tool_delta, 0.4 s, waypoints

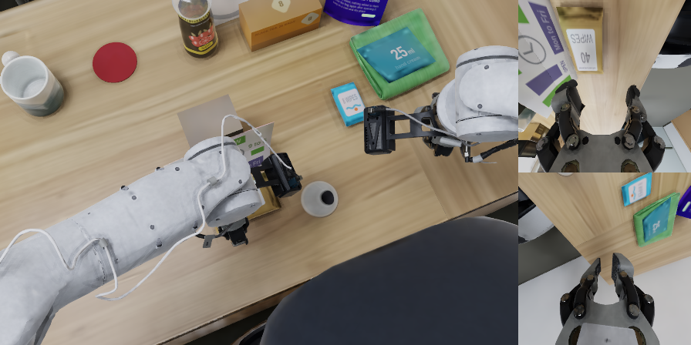R 273 834 302, 0 98 17, -1 -17 98, 20. L -51 929 177, 0 100 0, 40 0 -92, 79. Camera 1039, 0 96 27, 100 0 0

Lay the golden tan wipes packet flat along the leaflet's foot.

R500500500500500500501 L486521471500500501501
